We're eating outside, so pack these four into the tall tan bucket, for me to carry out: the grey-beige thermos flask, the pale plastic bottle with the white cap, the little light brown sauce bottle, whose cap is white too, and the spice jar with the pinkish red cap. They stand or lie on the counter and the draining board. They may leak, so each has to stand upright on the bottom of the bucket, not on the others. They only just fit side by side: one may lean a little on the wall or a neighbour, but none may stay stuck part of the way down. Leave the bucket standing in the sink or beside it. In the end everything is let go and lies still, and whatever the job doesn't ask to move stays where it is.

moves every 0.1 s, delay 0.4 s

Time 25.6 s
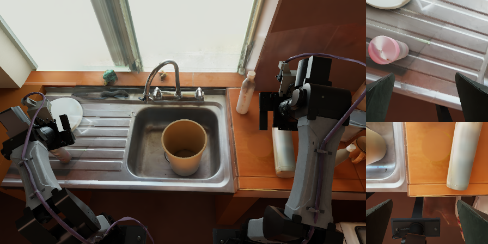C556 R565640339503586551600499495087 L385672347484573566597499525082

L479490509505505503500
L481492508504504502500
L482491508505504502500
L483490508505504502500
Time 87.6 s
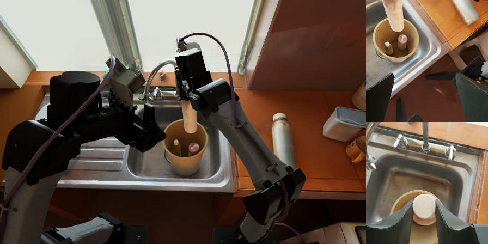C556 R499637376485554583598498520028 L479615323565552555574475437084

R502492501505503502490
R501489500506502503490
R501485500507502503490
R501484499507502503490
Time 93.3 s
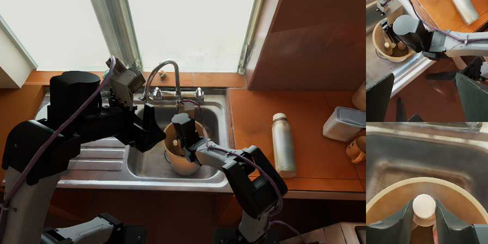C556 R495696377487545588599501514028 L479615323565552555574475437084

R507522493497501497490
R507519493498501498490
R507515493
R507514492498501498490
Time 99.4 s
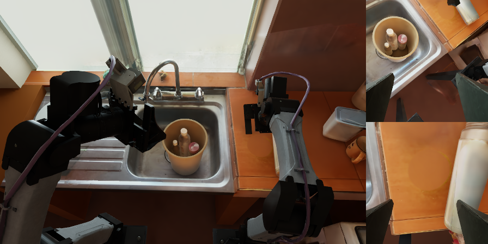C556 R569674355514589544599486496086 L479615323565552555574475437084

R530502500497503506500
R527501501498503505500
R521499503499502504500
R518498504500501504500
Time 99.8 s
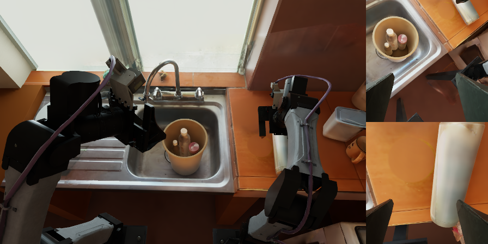C556 R580676351512593535599491492086 L479615323565552555574475437084

R516498504501501503500
R514498504501502503500
R513498504501502503500
R513497505501502503500
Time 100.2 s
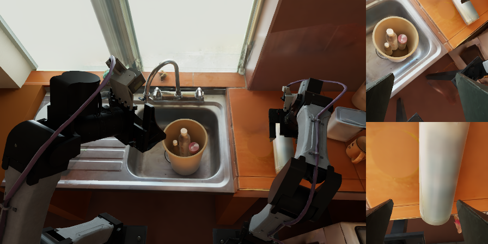C556 R587679349508596528599495489086 L479615323565552555574475437084

R514498504501502503500
R514498504501502502500
R511497505502502502500
R508496506503501501500
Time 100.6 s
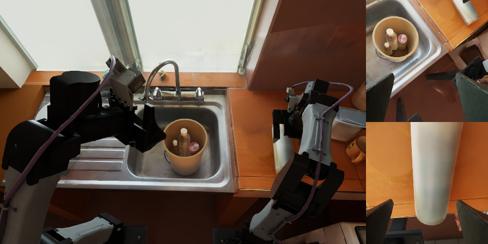C556 R590680348505597525599498488086 L479615323565552555574475437084

R506495506503501501500
R506495506503501501500
R506495506503501501500
R506495506503501501500
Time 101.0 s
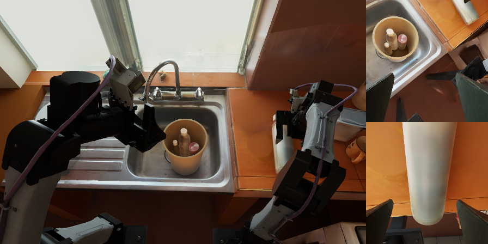C556 R592681347504597524599499487086 L479615323565552555574475437084

R505496505
R503498503
hold
hold
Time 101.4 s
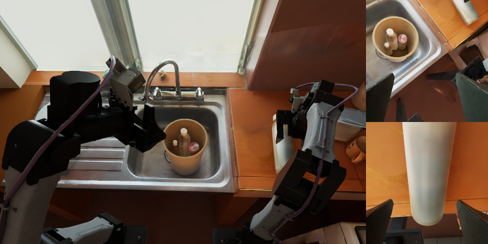C556 R593681348503597525599500487086 L479615323565552555574475437084

hold
hold
R500511502
R500523505
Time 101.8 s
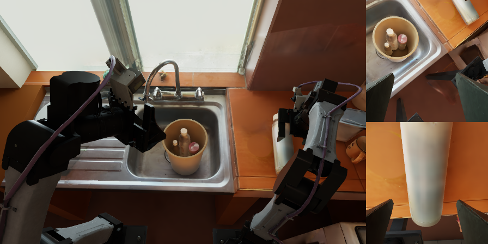C556 R594680349503596526599501486086 L479615323565552555574475437084

R499531504
R495537498496501502500
R494534497496501502500
R494530497497501501500
R494521496497501501500
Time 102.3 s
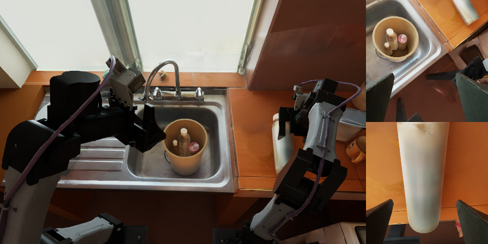C556 R595682351505595530599499486086 L479615323565552555574475437084

R495520495497501501500
R495520496497501501500
R495522496497501501500
R495519495496501501500
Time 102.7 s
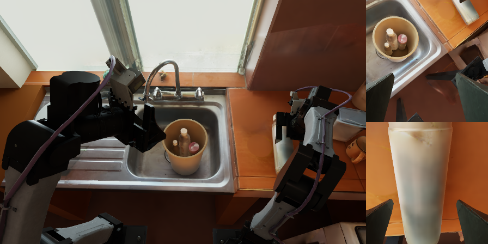C556 R596690352504596529599500486086 L479615323565552555574475437084

R494517495496501501500
R495517495497501501500
R495518495497501501500
R494519495497501501500
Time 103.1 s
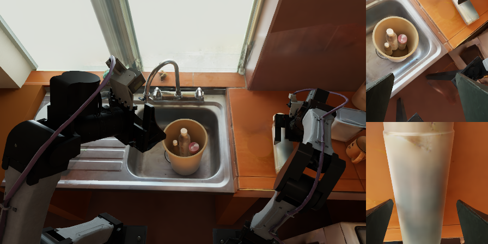C556 R596693353504596529599500486086 L479615323565552555574475437084

R494518495497501501500
R494515494497501501500
R494512494497501501500
R495511494497501501500
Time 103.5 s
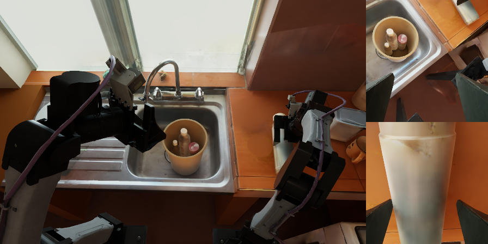C556 R596696353504596529599500486086 L479615323565552555574475437084

R495510494497501501500
R495510494497501501500
R495508495
R497505498
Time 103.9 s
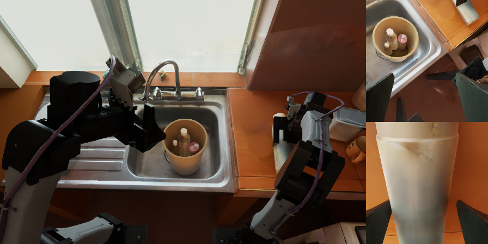C556 R596697353504596529599500486086 L479615323565552555574475437084

R498502500
hold
hold
hold
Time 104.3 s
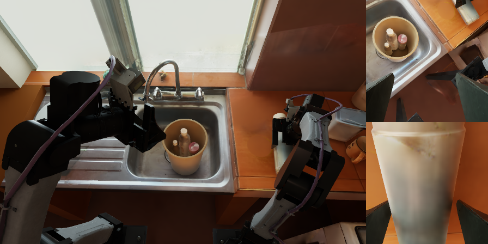C556 R595700352503596527599501486086 L479615323565552555574475437084

hold
hold
R500500499500500499460
R500500500500500499460
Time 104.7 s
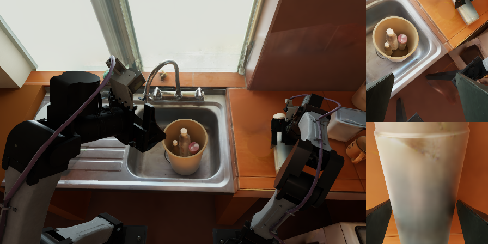C556 R594700352502596526599501485086 L479615323565552555574475437084

R500499499500500499460
R500499499500500500460
R500499499500500500460
hold
hold
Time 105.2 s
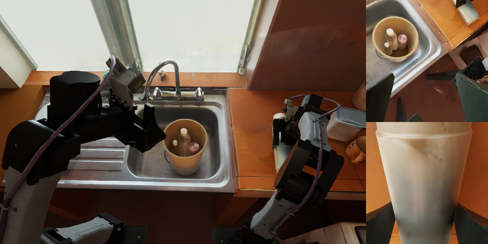C556 R594700352503596526599501485072 L479615323565552555574475437084

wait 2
R500488499
R500476499
R501462501
R504449508504500498490
R508442517509500496490
R508443517510500496490
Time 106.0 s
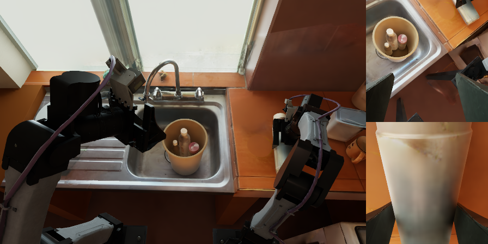C556 R594700351502597525599502485072 L479615323565552555574475437084

R506458514508500496490
R505470512508500497490
R504478510507500497490
R503479509506500498490
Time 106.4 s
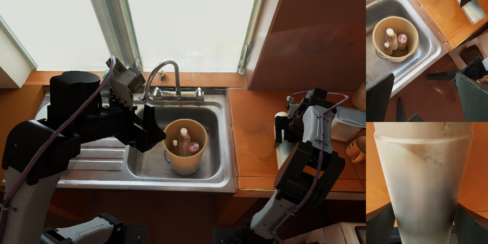C556 R593690348500598519599503485072 L479615323565552555574475437084

R504479509506500497490
R504479510507500497490
R504483509506500497490
R502488505504500498490
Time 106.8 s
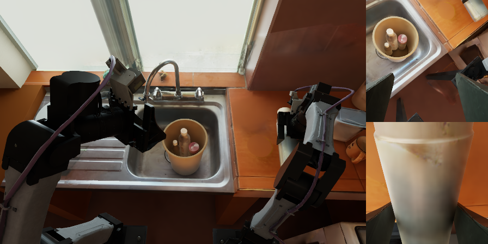C556 R593686349501598521599502485072 L479615323565552555574475437084

R501490503503500499490
R500493502
R500495501
R499496500
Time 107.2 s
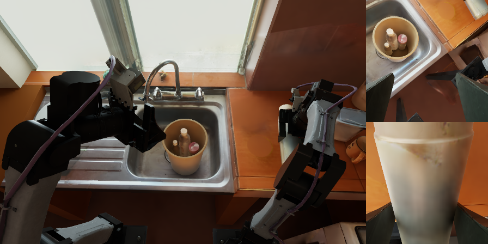C556 R594684351503597523599501485072 L479615323565552555574475437084

R499497500
R499497500
R499497500
hold
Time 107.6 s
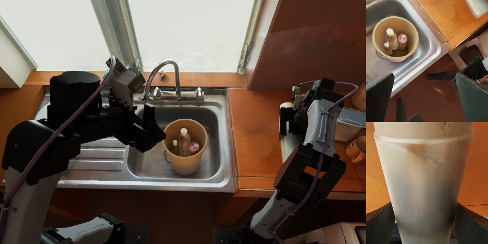C556 R595682352503597525599500485072 L479615323565552555574475437084

hold
hold
hold
R490495497504498501490 L499500501502503501500
R480490495507497502490 L498502503504506503500
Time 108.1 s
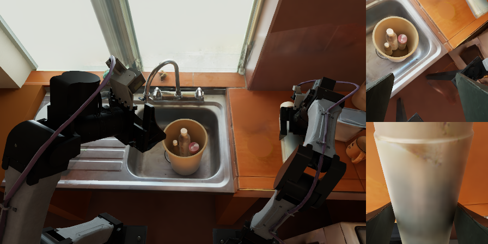C556 R595681352504597526599500485072 L479615323565552555574475437084

R468486492511495504490 L497503505505510504500
R459488489511494506490 L497504506506513505500
R459494489510494507490 L499505506506514506500
R458499488509493508490 L500505504506515506500
R458501487510493509490 L499503504507515505500
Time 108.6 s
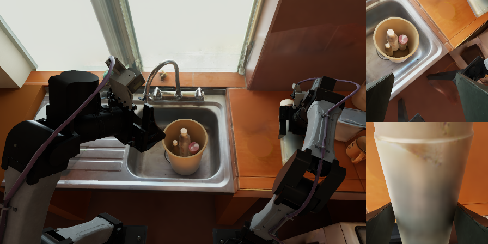C556 R592677351505595531599499487072 L478614324566552555573477435084

R458502487509493509490 L499501504508515505500
R456501487510493509490 L499499503508514504500
R455502487511493509490 L500497502508512504500
R457504487510494509490 L500495502508511503500
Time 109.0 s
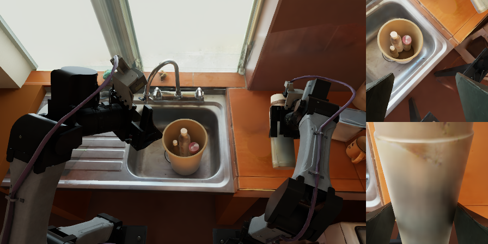C556 R579670348500589546600503494072 L477617326568553550566483427084

R457506485509494509490 L500494501506508501500
R457508486509493509490 L500495500505505500500
R459510486508494509490 L501495499503504500500
R460510486508494509490 L500496499502503500500
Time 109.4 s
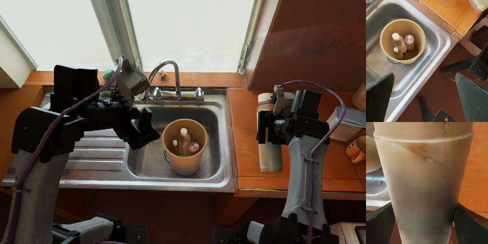C556 R566665344493580560600506503072 L476618328571554545558489419084

R459511485508494509490 L500495499502502500500
R461513486507494508490 L500495500
R462513487507495507490 L500496500
R463514489507496506490
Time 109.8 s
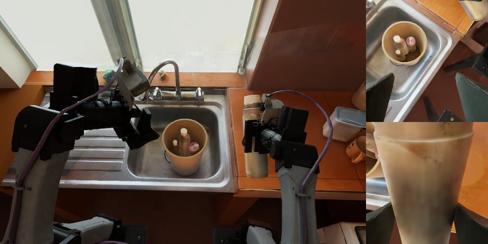C556 R552662339485568572599509512072 L476618328573554543555492417084

R468515490506498506490
R469516492506500505490
R468516495507501505490
R471517497506502504490
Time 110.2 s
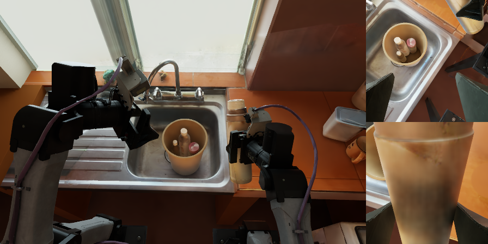C556 R537660334472554580596513525072 L477617328573553543554494416084

R472518499507503503490
R472517502508504502490
R474517503508504502490
R475519505508505501490
